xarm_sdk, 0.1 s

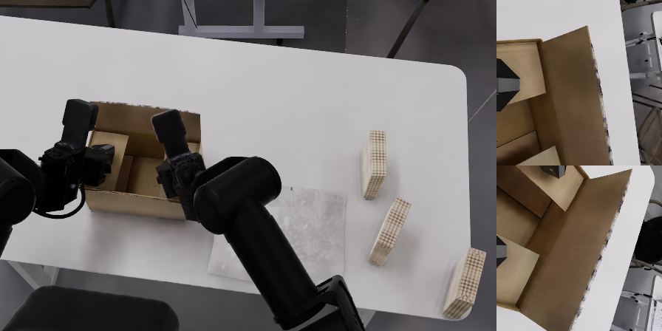R 518 80 112, 56 38 -74, 57 -82 0, 0. L 515 210 117, 67 -11 -73, -16 -99 0, 0. Camera -26 -171 1201, 46 9 -88, 19 -98 0
right.set_servo_cartesian([518.3, 79.9, 111.6, -179.7, -42.6, 34.2])
right.set_gripper_position(0)
left.set_servo_cartesian([514.8, 209.7, 116.5, -180.0, -43.1, -9.4])
left.set_gripper_position(0)

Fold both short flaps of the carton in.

right.set_servo_cartesian([516.2, 77.1, 105.6, -180.0, -41.7, 34.5])
left.set_servo_cartesian([512.0, 210.3, 111.6, -180.0, -42.3, -9.5])
